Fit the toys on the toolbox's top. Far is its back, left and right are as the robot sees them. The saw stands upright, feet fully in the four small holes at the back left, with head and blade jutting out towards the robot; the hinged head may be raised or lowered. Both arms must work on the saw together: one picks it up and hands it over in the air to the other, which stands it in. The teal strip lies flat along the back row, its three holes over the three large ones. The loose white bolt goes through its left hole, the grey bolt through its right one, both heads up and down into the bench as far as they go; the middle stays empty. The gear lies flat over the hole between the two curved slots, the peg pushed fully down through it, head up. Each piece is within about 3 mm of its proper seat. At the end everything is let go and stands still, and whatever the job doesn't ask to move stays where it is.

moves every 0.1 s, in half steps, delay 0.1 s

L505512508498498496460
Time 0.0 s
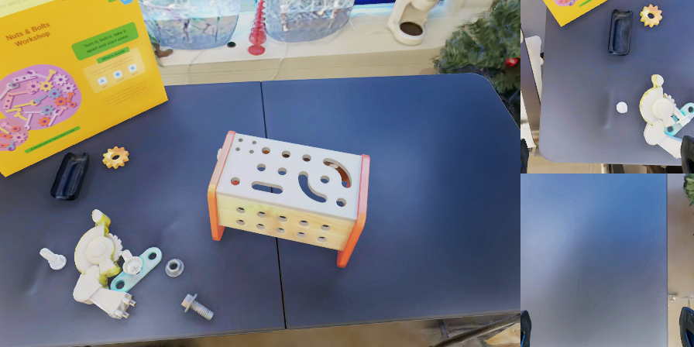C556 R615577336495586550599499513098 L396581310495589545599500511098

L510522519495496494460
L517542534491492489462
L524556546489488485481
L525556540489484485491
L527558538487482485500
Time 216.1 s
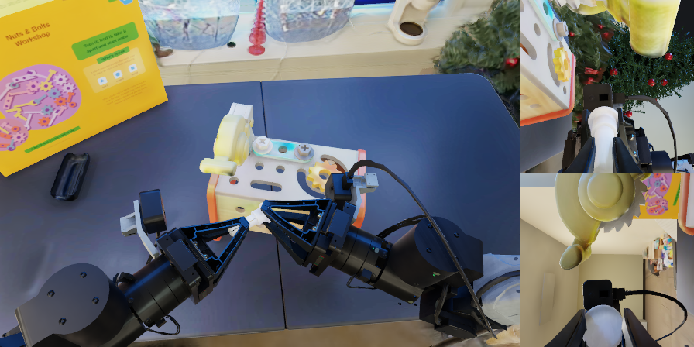C556 R498597307410490542491600504025 L493596302576504565511401493014

L500500500500500500513
hold
hold
hold
R500500500502500498490 L491500493
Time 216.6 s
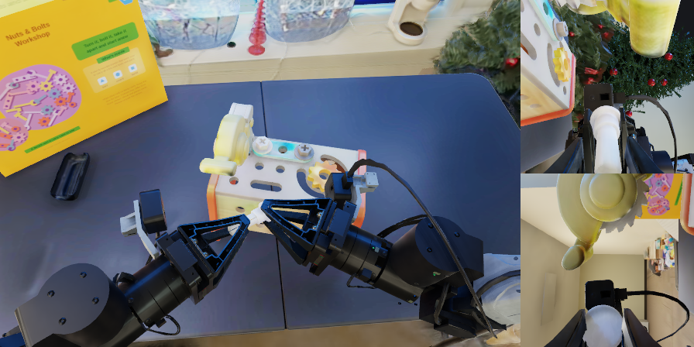C556 R498596307410490542490599504025 L493596302576504565511401493028

R502500500 L483500487
R504496502507500491490 L466500471
R508492505513500483490 L453512460
R517482507522500474490 L457514462
R527468510531502468490 L468504471
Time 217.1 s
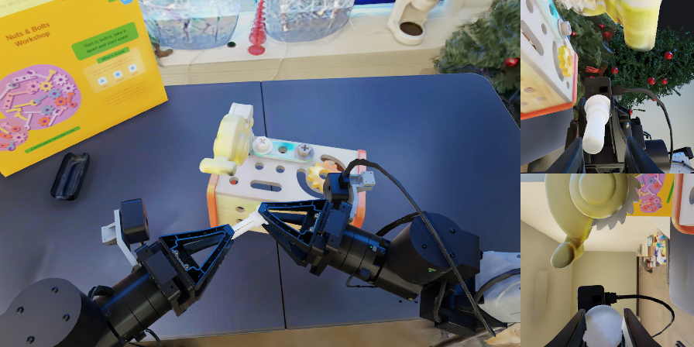C556 R498599308409496541498600505025 L487595298576503565510401493028

R529454508537498469490 L483514485
R528442502541494471490 L491526493496500506500
R530446502543490469490 L496526498496500506500
R530452500543490467490 L496524498496498506500
R530454500543488467490 L496524498496498506500
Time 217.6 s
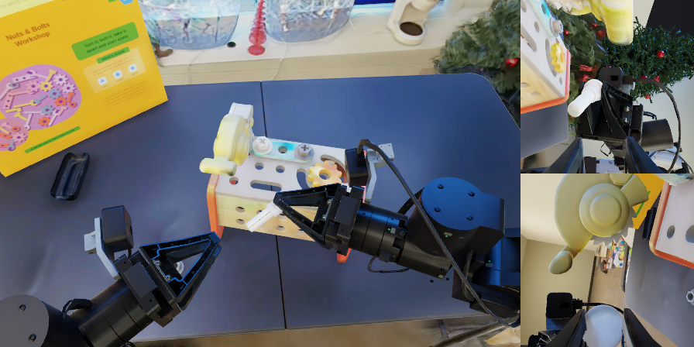C556 R504597311410514541524595521025 L485593295577501564509401491028

R528452498543486467490 L496522500
R528452500543484467490 L498516498
R530452500543484467490 L498510500
R530454502543482467490 L498506500
R530456504543482467490 L498504502
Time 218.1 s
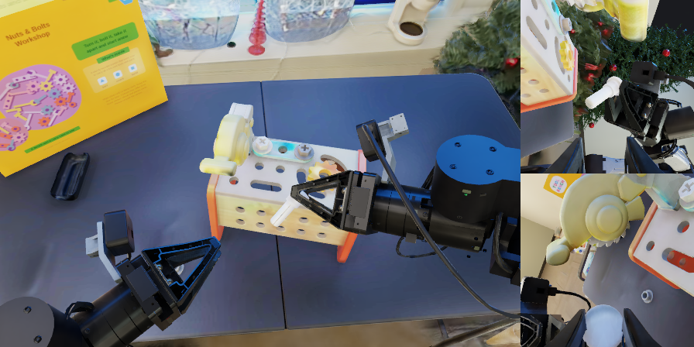C556 R509593312413531537546579541025 L484596294577504564511401493028

R528458506543480467490
R527462508541478465490
R527464512541478465490
R525464514539476467490
R522474520537474465490
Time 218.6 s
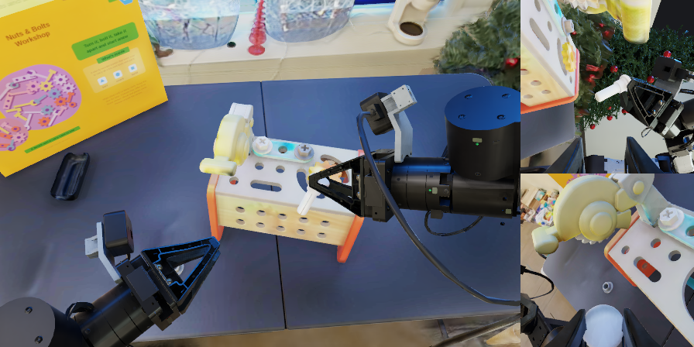C556 R516589315420548535559552562025 L484596295576504565511401493028

R518486526535474463490
R513502533534474459490
R511510537530472458490
R508516545528470458490
R508520547525470462490
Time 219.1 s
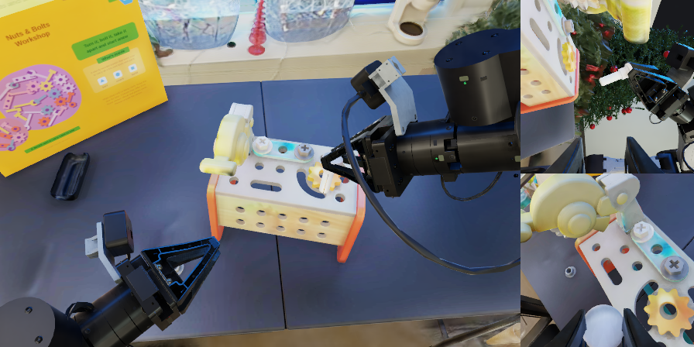C556 R519589322429562533560528575025 L484596295576504565511401493028

R503516532520476472490
R504520522516480479490
R505518516511484483490
R507522517509488485490
R505522514507490487490
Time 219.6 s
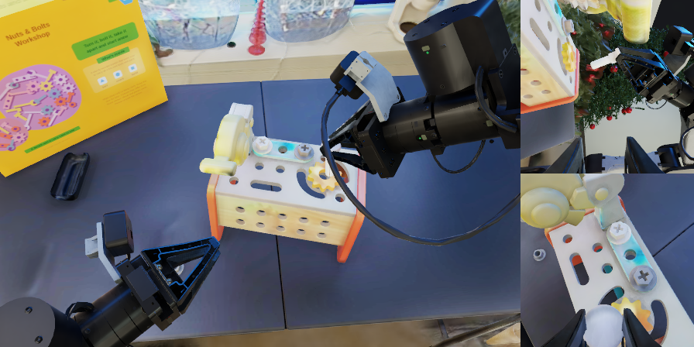C556 R520593330436570532554511583025 L484596295576504565511401493028

R505518508505492490490
R505514506503494492490
R506516504500496494490
R504520502500496494490
R504522500500496496490
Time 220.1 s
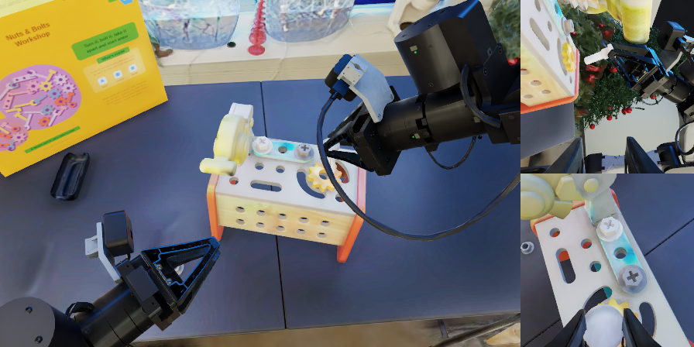C556 R521596332438572532552507585025 L484596295576504565511401493028

R504520498
R506522497
R506526495497498494490
R507526493497498494490
R507526493497498494490
R507526493497498494490
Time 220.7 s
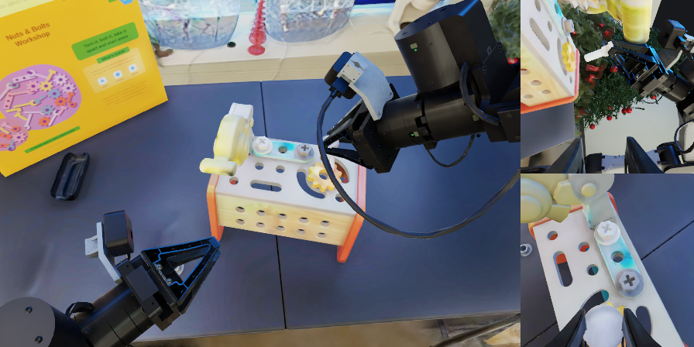C556 R521595333438571533552506586025 L484596295576504565511401493028

R507524493497498494490
R504516494
R502510496
R502506498
R500504498
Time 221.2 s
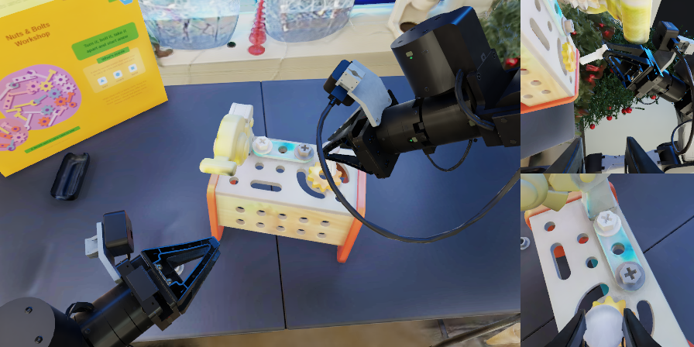C556 R521598332439573532551505586025 L484596295576504565511401493028

hold
hold
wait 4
R496500502500496502490
R494502503498492502490
R494504505500492502490
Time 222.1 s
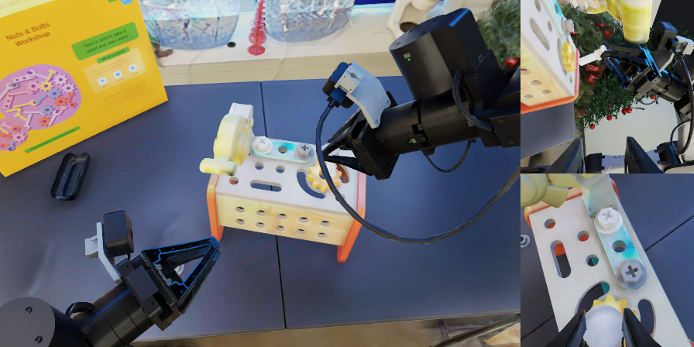C556 R521599332439574530550506586025 L484596295576504565511401493028

R493498507500492502490
R494492503502496504490
R496488506
R498484506
R498486506
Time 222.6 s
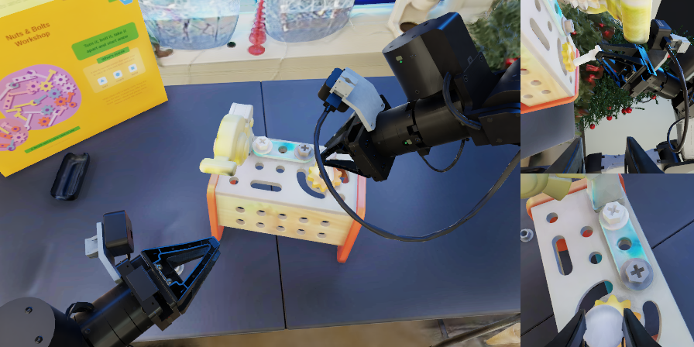C556 R521601332439574527547507588025 L484596295576504565511401493028

R498486506
R498486506
R498486506
R498488504
R498488504
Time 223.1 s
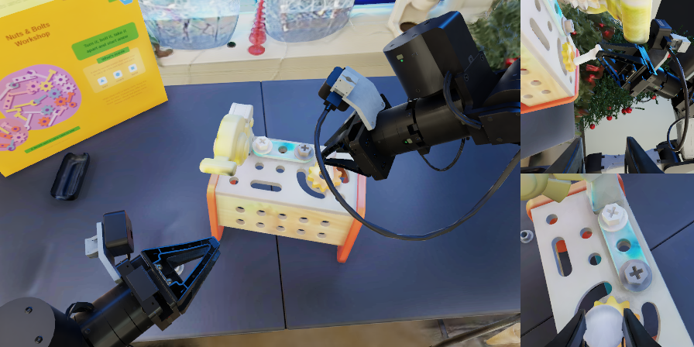C556 R521601332438574527547507588025 L484596295576504565511401493028

R498490502
R498490502
R498490502
R498490502
R500492500
R500494500
hold
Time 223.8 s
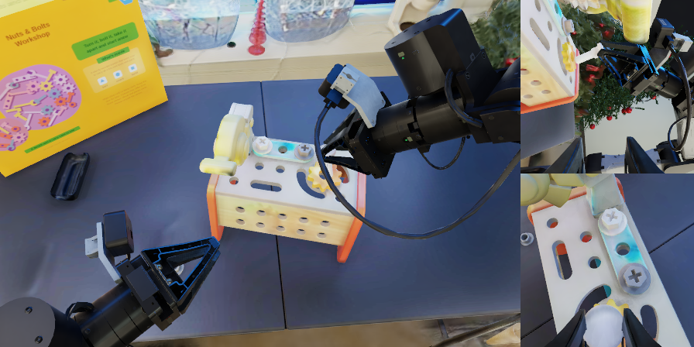C556 R520600333438573528547507588025 L484596295576504565511401493028

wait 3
R498496500
R498496502
R498500502
R498510500
R500514500
R500520498
R502522498
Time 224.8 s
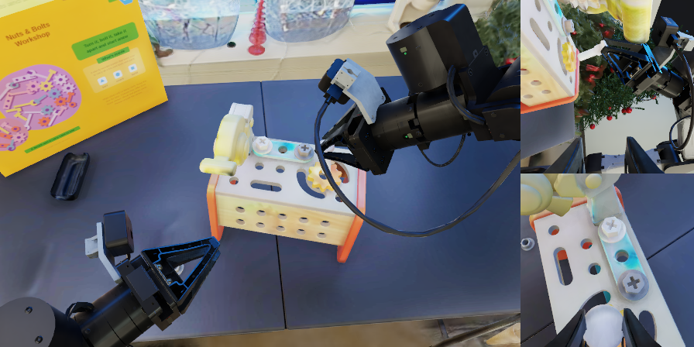C556 R519598334436572529547507588025 L484596295576504565511401493028

R504524496496498496490
R504528494497498494490
R504526494497498494490
R502528496495500494490
R502530498494500496490
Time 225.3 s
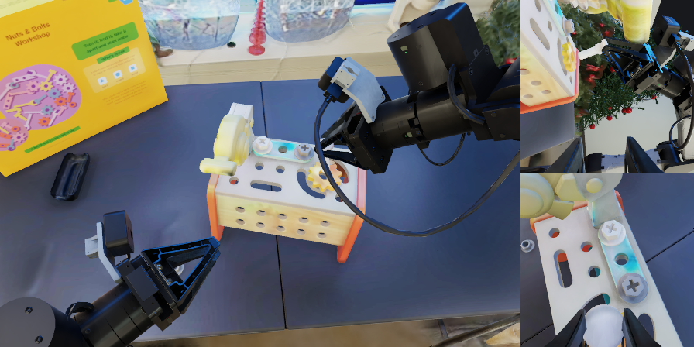C556 R519598334436571529547506588025 L484596295576504565511401493028

R500530498494500496490
R498532498494500496490
R500534498495500494490
R502536498495500494490
R504540498495500494490
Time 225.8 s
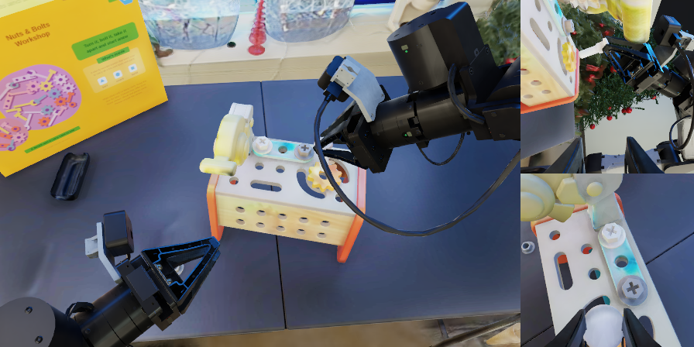C556 R519597334435570529546506588025 L484596295576504565511401493028

R506542499495500494490
R508544497493500491490
R506542497493500491490
R504538496493500493490
R504538496493500493490
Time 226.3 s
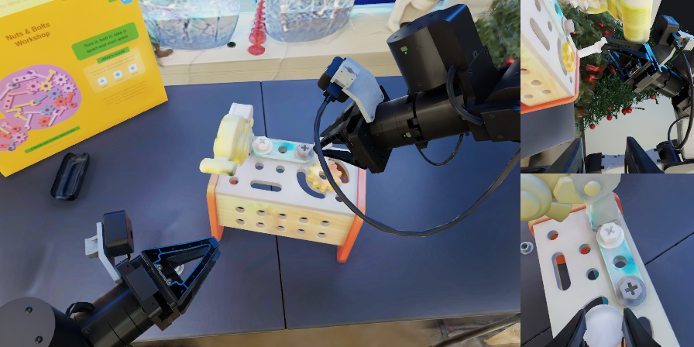C556 R519598334435570530546506588025 L484596295576504565511401493028

R506538497493500493490
R504534496495500494490
R502524498496500496490
R500512500
hold
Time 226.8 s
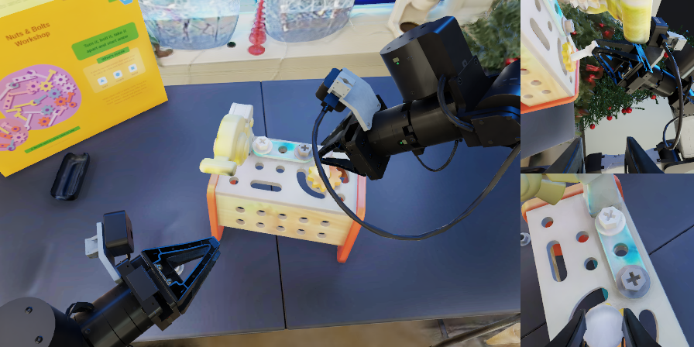C556 R520602334437573527547507588025 L484596295576504565511401493028

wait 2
R502502500498500498490
R502506502
R502508502
R502508502
R502504500
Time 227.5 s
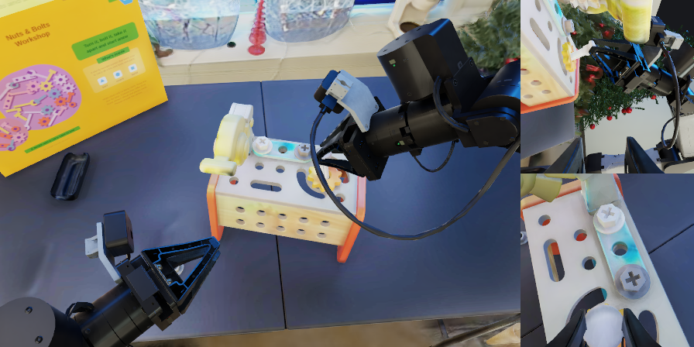C556 R520604334438573527547507588025 L484596295576504565511401493028

R502504500
hold
R502504500
R500504500
R500506500
R500506500502500502490
R500508500
R502508496504500504490
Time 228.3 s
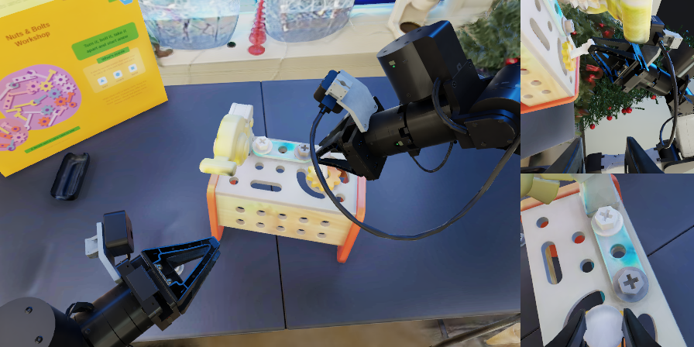C556 R519604335437572528547507588024 L484596295576504565511401493028

R505502492505500506490
R505492490507500509490
R505476490511500511490
R505468490513500513490
R505468490513500513490
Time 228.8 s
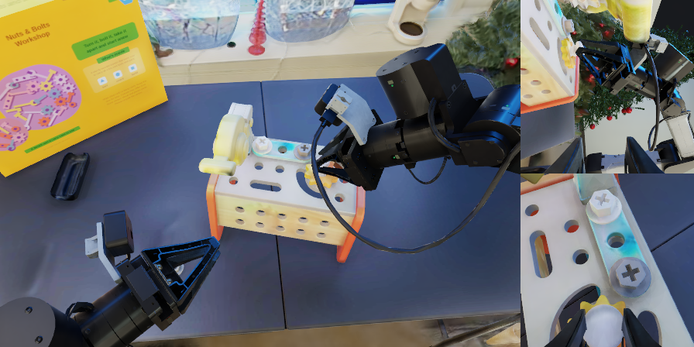C556 R520609335436571529547506588025 L484596295576504565511401493028

R507470491513500513490
R507470491511500511490
R507470491513500511490
R505472490515500513490
R507474491515500513490
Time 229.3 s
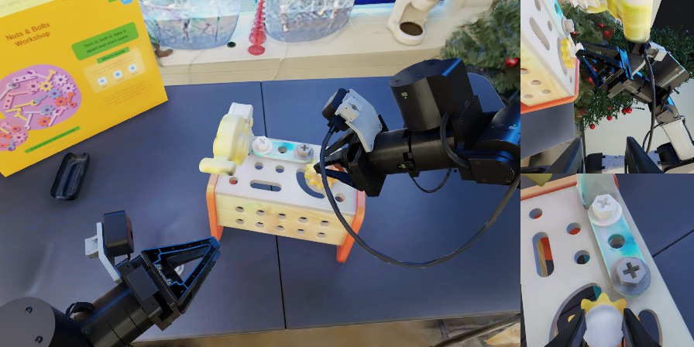C556 R521610334431565533546504588024 L484596295576504565511401493028

R507474491513502511490
R507474493509502507490
R504472494508502505490
R502472496508502505490
R502472496508502505490
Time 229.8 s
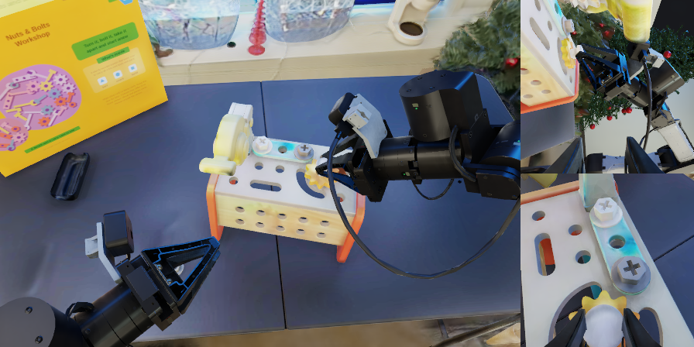C556 R521610334429560536546502589025 L484596295576504565511401493028

R502472494506502504490
R502474496506500502490
R502482496
R500492498
hold
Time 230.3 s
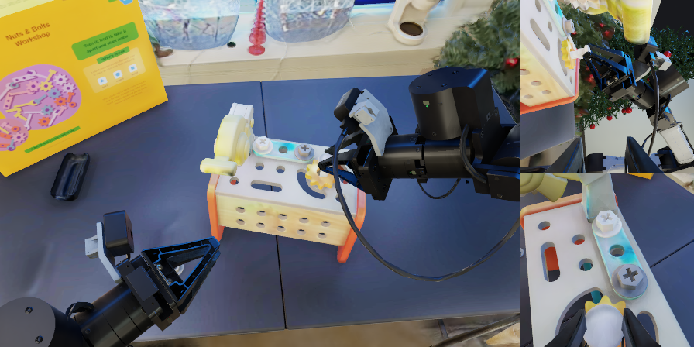C556 R522606333427558537546501589024 L484596295576504565511401493028

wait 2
R500504500
R500508500
R498512498
R498518498
R500522498
R500526498
R498524498
R498520498
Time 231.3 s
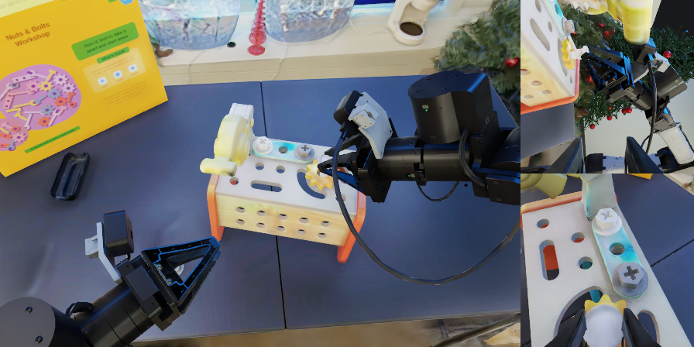C556 R522607333428557538546500589024 L484596295576504565511401493028

R498518498
R498518498
R498518498498500500514
R498518498498500500512
R498512498498500500507
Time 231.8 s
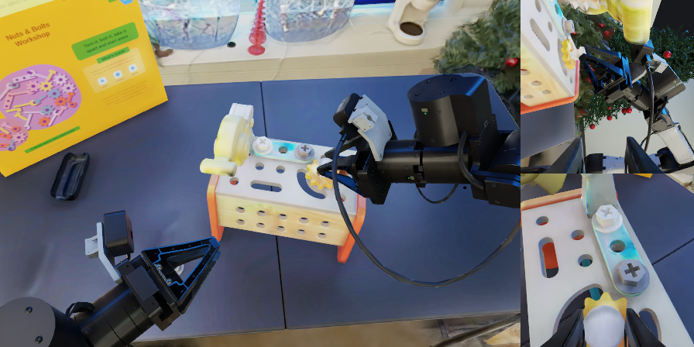C556 R522608333428558538546500589032 L484596295576504565511401493028

R498506502
R498504502
R500506502
R500506502
R500506502
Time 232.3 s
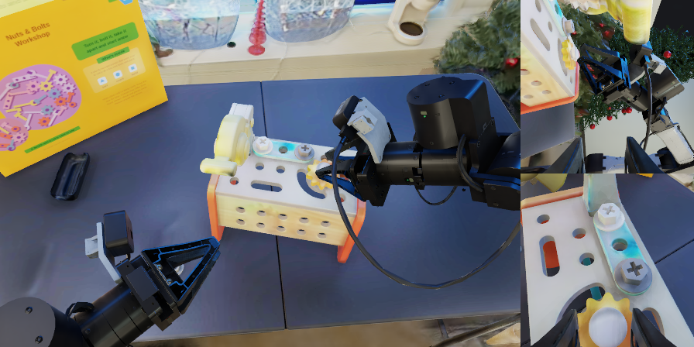C556 R521609333427557538546500589036 L484596295576504565511401493028

R500506502
R500506502
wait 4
R504494500
R506486502
R510468499
R512448497
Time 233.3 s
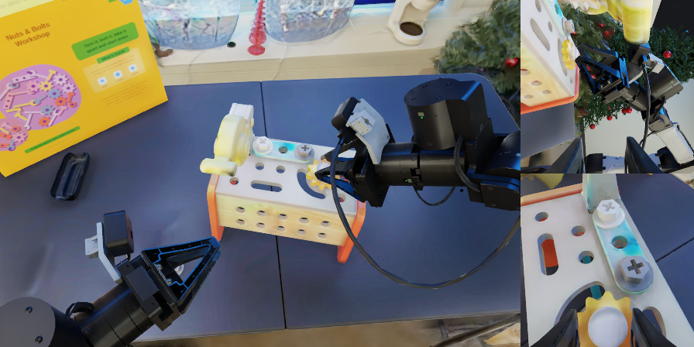C556 R522610332428559537546500589036 L484596295576504565511401493028

R514414495504500504514
R516378497509500511514
R518366498513500513507
R520370496513500513500
R514400497511498511500
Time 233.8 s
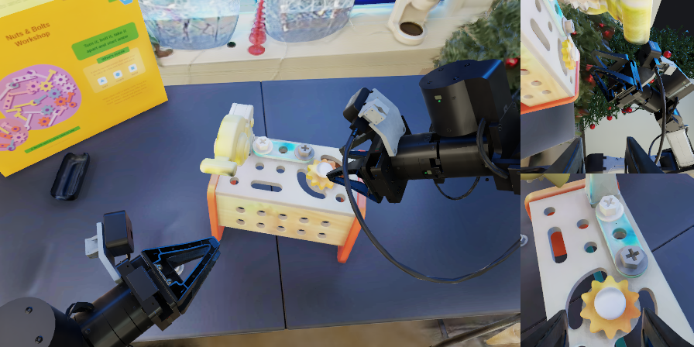C556 R526603330431563535547502588049 L484596295576504565511401493028

R508422501511498511500
R504440500509498509500
R504446498507498509500
R504446500509498509500
R502444500509498509500
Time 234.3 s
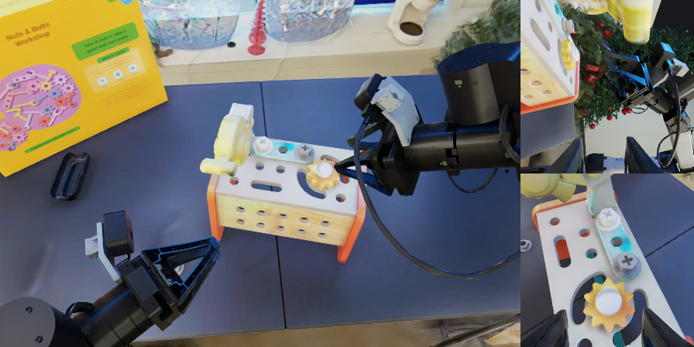C556 R527598330431562536548501588049 L484596295576504565511401493028

R502444500509498509500
R502444500509498509500
R502452500507498509500
R502472500506498504500
R500494500
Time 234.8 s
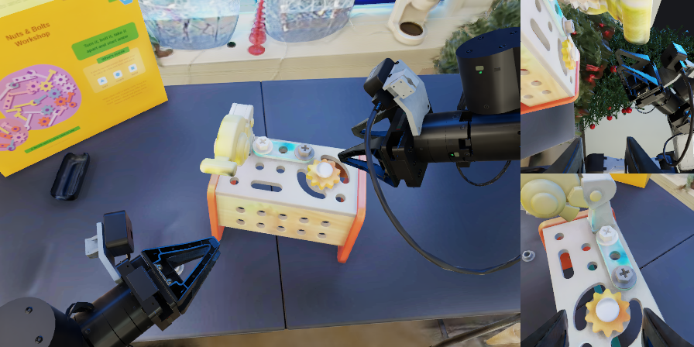C556 R527592330428558539548500588049 L484596295576504565511401493028

R500504498
R500504500
R500504500
hold
hold
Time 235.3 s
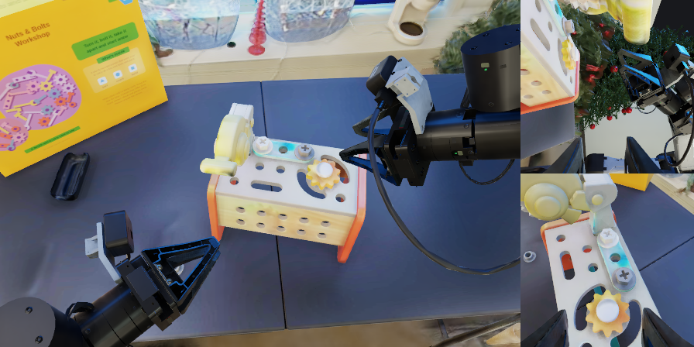C556 R527591330428558538547500588049 L484596295576504565511401493028

hold
hold
hold
hold
hold
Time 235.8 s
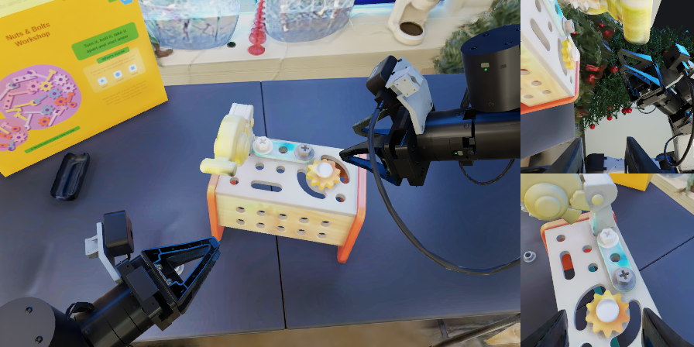C556 R527591330428558538547500588049 L484596295576504565511401493028

hold
hold
hold
hold
hold
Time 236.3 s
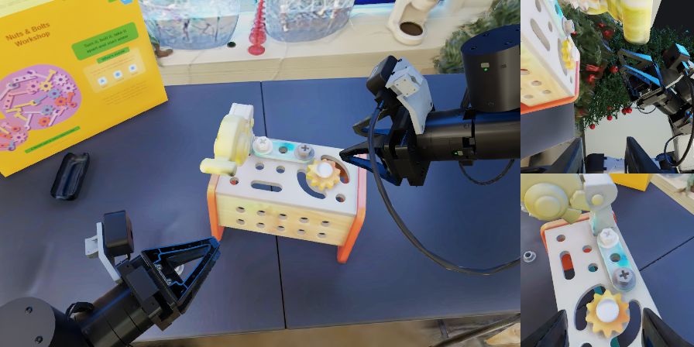C556 R527591330428558538547500588049 L484596295576504565511401493028

done
